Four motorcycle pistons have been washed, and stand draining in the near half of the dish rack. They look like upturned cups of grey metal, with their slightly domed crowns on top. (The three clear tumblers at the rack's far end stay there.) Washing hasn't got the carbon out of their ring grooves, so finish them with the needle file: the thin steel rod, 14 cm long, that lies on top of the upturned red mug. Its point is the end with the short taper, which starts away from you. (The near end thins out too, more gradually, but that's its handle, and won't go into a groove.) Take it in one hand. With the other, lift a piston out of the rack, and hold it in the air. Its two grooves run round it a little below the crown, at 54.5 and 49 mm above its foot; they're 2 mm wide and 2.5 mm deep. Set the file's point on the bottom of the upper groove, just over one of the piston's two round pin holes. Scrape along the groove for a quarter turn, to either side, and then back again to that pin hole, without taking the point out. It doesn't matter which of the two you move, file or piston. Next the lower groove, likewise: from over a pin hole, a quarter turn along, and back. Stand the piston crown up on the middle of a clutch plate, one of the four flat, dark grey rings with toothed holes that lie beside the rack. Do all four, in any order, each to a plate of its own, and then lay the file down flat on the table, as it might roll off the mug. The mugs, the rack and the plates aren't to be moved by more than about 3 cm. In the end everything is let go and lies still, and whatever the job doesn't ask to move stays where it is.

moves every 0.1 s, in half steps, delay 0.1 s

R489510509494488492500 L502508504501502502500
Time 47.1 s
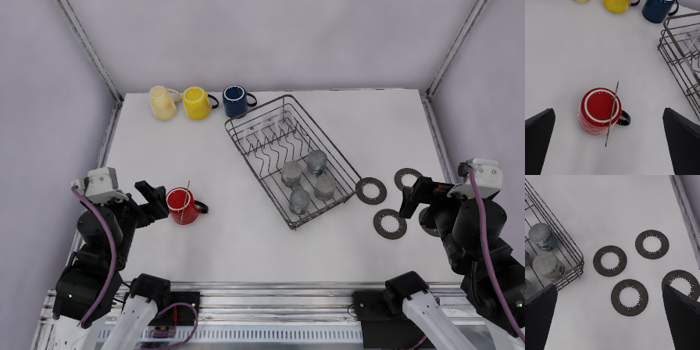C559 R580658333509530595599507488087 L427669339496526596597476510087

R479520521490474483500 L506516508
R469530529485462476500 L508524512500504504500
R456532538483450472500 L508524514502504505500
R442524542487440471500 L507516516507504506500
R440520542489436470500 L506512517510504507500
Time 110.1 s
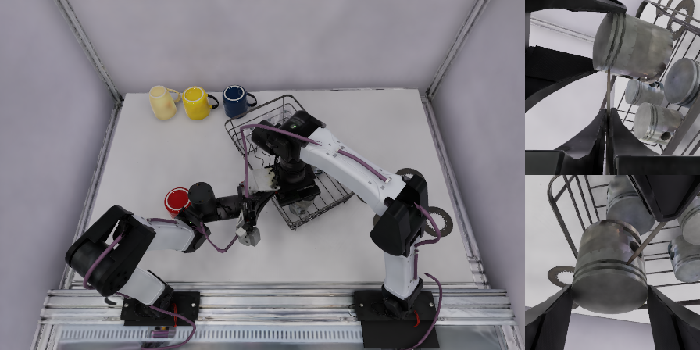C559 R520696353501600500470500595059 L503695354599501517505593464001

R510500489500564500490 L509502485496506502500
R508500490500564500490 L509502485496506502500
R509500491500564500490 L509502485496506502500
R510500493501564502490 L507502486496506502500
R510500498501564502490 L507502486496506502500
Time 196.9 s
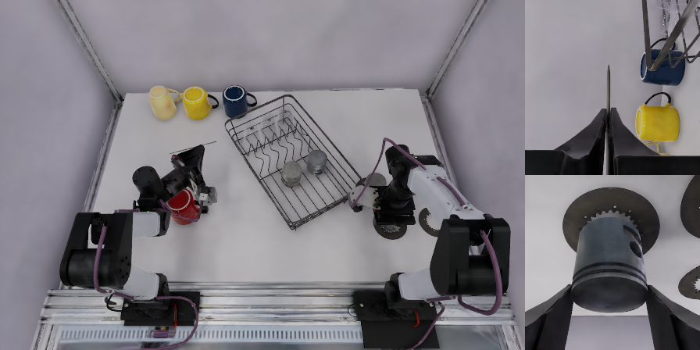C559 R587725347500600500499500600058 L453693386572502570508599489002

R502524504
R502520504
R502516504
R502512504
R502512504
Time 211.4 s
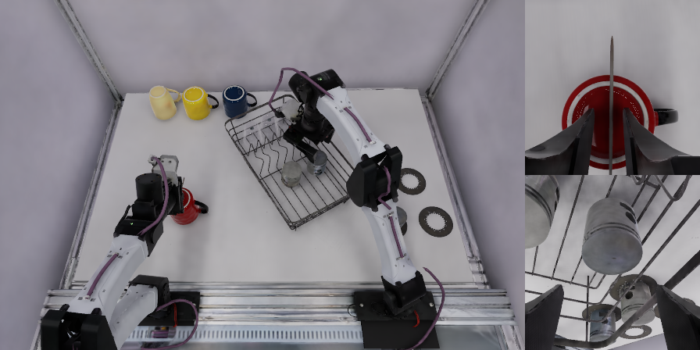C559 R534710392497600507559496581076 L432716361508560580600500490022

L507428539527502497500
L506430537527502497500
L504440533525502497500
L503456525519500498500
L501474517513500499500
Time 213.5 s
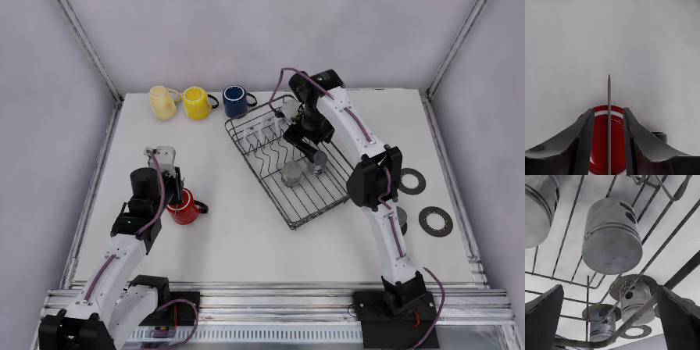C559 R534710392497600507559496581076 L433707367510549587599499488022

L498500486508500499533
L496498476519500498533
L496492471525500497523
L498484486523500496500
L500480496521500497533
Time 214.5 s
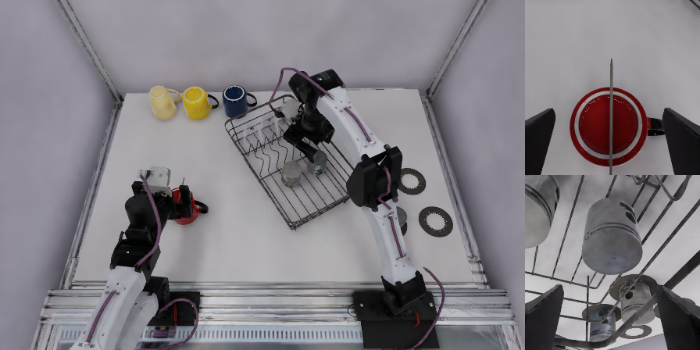C559 R534710392497600507559496581076 L432707359510533594599499489086

L502486499512502497500
L503494503
L503494503
L505494502
L505494502
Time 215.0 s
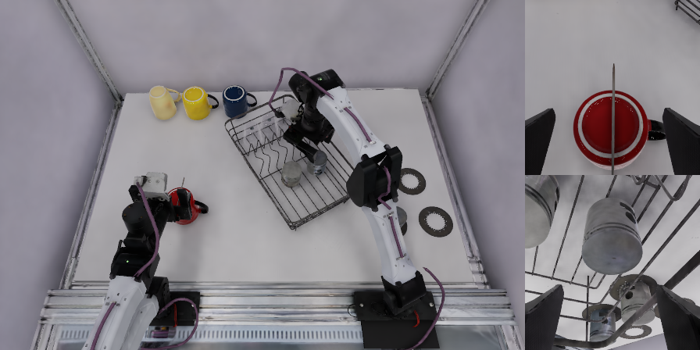C559 R534710392497600507559496581076 L431705358510527596599499490086

L503494503
L503496503
hold
hold
hold
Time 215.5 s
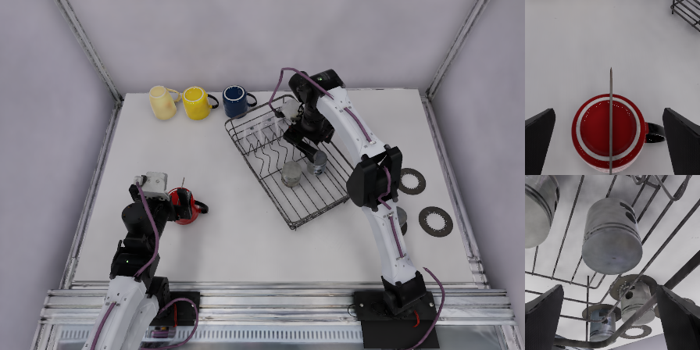C559 R534710392497600507559496581076 L432704359511526596599499488086

hold
hold
hold
hold
hold
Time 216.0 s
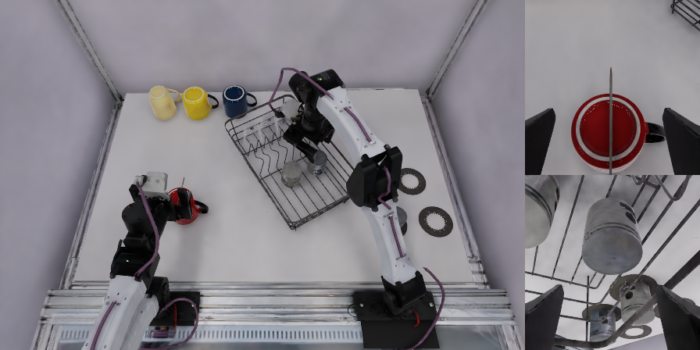C559 R534710392497600507559496581076 L432705359512526596599499488086

hold
L502514514500500500462
L505528531500500500462
L504528529500500500473
L504528529503500501468
L504506529511500500470
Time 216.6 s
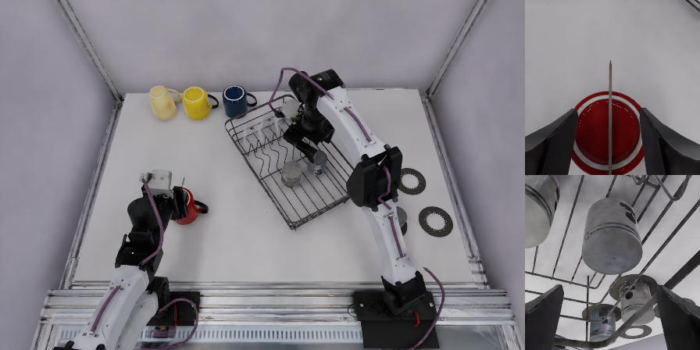C559 R534710392497600507559496581076 L432712362511532594599499488044

L505496531513500501479
L504498524513500501500
L504506514509500500500
L501504508511500500500
L502502504509500500500
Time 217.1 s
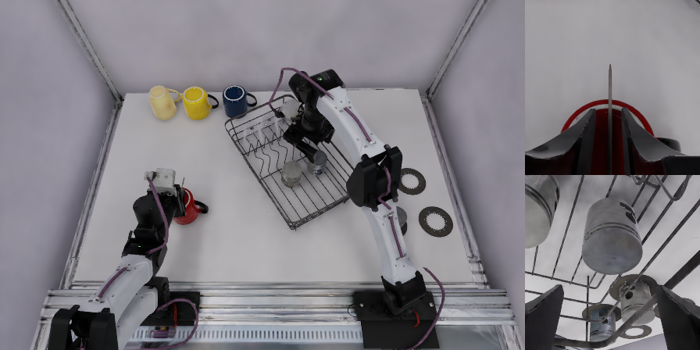C559 R534710392497600507559496581076 L433716366511530595599499488019

L501506502
L503508501
L502514499
L501512497
L502512495
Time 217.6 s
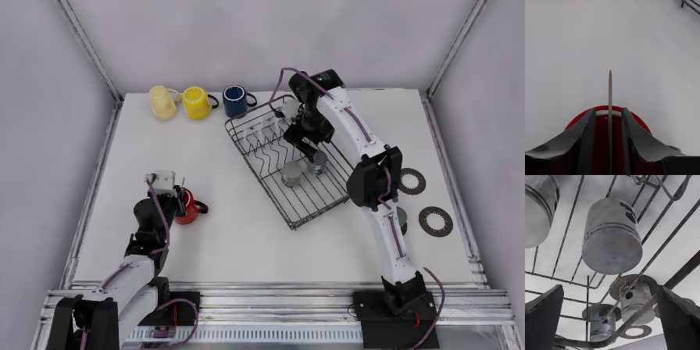C559 R534710392497600507559496581076 L433716367511525596599499488019

L501514493
L502520490492500501500
L502520490492500501500
L502520490492500501500
L500520491492500501500
L499520492492500501500
L499518492492500501500
L499518492492500501500
L499518492492500501500
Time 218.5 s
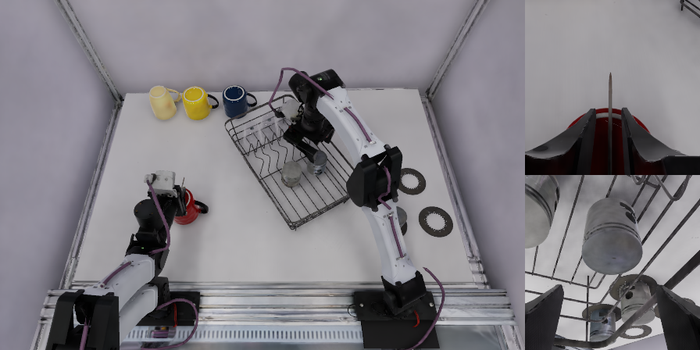C559 R534710392497600507559496581076 L433716367511524596599499488019

L499518492492500501500
L499518494492500501500
L499518494492500501500
L499516494494500501500
L500512496
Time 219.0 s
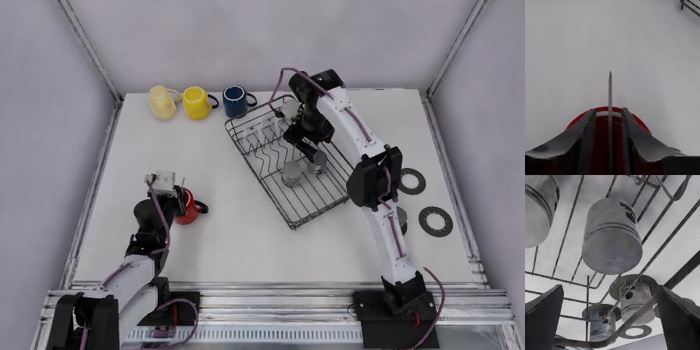C559 R534710392497600507559496581076 L433716367511524596599499488019

L500510496
L498510496
L498510496496500502481
L498510496496500502481
L500510496496500502490
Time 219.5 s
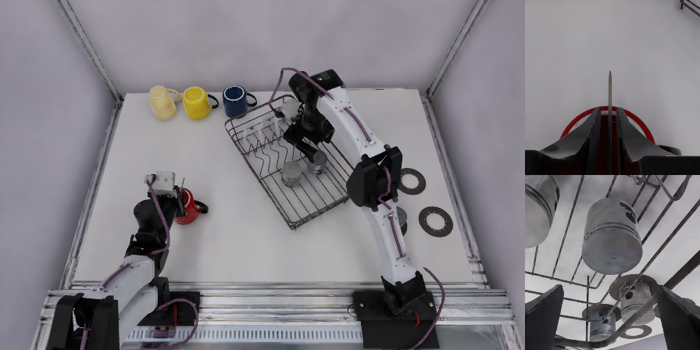C559 R534710392497600507559496581076 L433716367512524596599499488006

L498508496
L499508498
L499508498
L499492498
L499478498497500503499
L499434498499504518499
L501398502501508532499
L507390510510514542499
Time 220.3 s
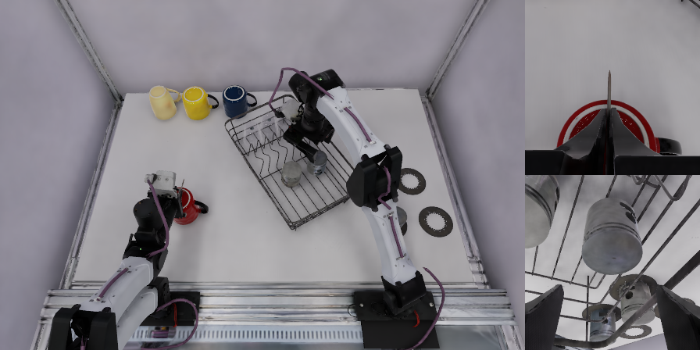C559 R534710392497600507559496581076 L433715365512530595599502487002

L510384526526518543499
L512402536539520542499
L515412544547524540499
L521402552557526538499
L527392556565530537499
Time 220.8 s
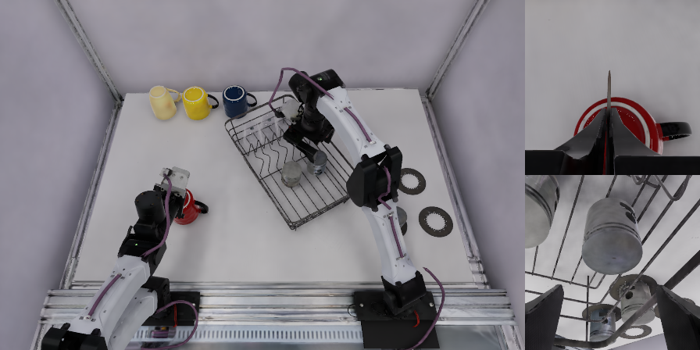C559 R534710392497600507559496581076 L434711364515536592593526474002

L534382557570534534499
L537374558575536534499
L537368558578536533499
L538366555578538533499
L540364554578538531499
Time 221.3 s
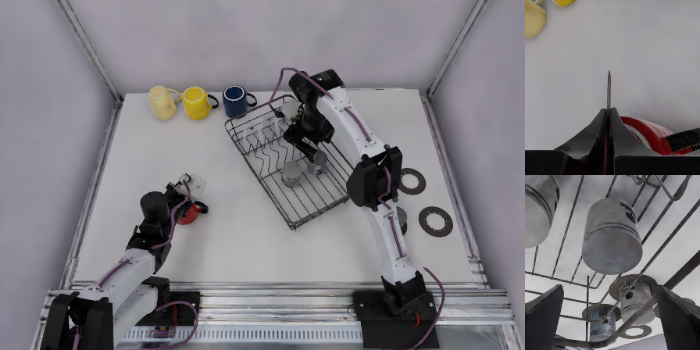C559 R534710392497600507559496581076 L438714369526531592577550461002

L532360547573530520499
L529364544573528520499
L528368542572528523499
L530374543574532528499
L530376543573534531499
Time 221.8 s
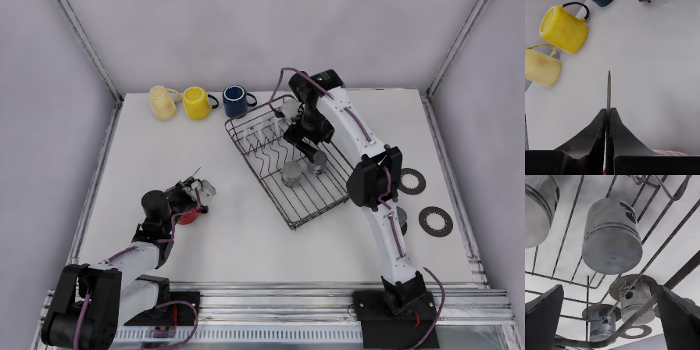C559 R534710392497600507559496581076 L443711373539522589560568457002

L530370543576536532500
L532364542578536533500
L527362540573528522500
L521362537567520512499
L520360539567520513499
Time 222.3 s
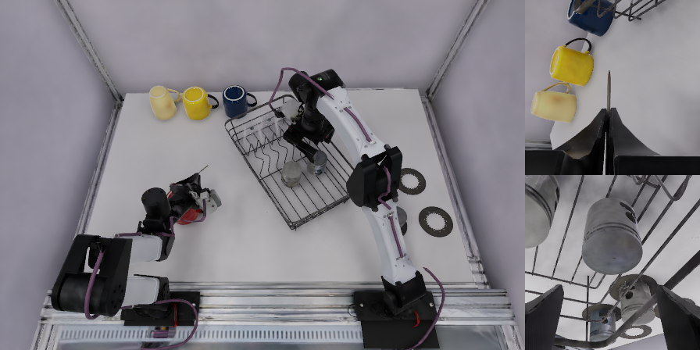C559 R534710392497600507559496581076 L447711376552519583538582457002

L522364543571526521499
L526368548572530529499
L521376541566524521500
L523376536566524521499
L521380532564524520500
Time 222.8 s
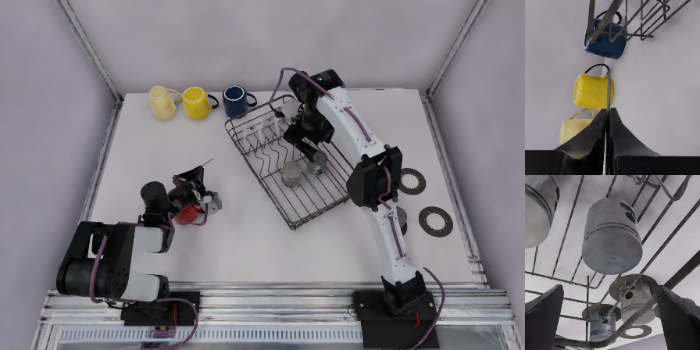C559 R534710392497600507559496581076 L450708380561515578522591465002

L518382536564524521499
L516384536564524521499
L517392534560524521499
L518398531558524522500
L515400528554520517499
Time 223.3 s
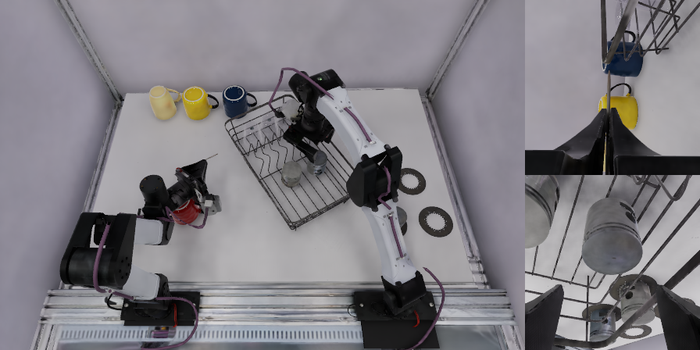C559 R534710392497600507559496581076 L453704382569513571507597476002

L511408524546514510500
L505416520539508504499
L503416521536506501500
L501416522535504500499
L501416522535504500499
